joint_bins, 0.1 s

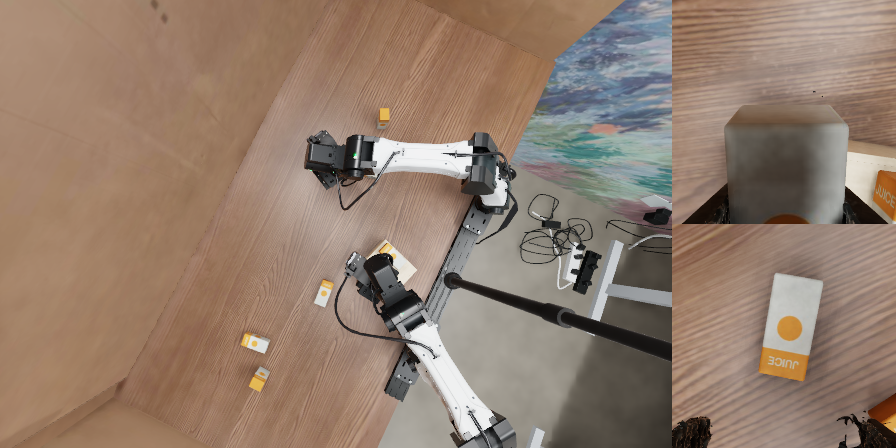R joints 20 126 113 -63 8 43, 475 -114 122, 31 -5 -95, -39 -92 -8, 61. L joints -34 76 53 -46 -6 -25, 255 101 126, 34 -11 -93, -15 -99 6, 36. Camera 366 72 964, 3 -6 -100, -90 -44 0

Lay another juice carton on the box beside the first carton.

128 134 137 124 128 132 172 128 115 121 124 130 131 72
